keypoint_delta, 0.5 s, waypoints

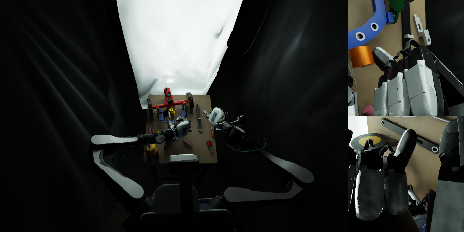R 283 1019 526, 1 100 -1, 54 -1 -84, 32, tips 49 99 62, 51 42 67, 27 74 -2, 39 71 -18, 48 69 -36. L 32 1091 563, -6 88 47, 98 -4 20, 22, tips 33 -102 64, 36 -43 72, 25 -74 9, 40 -72 -4, 57 -69 -15. Camera 1163, 1 87 49, 100 -1 0

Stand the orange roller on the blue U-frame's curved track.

R500500500497500505503500495t500500500i500500500r500500500l500500500 L493502503467488516511486525t500500500
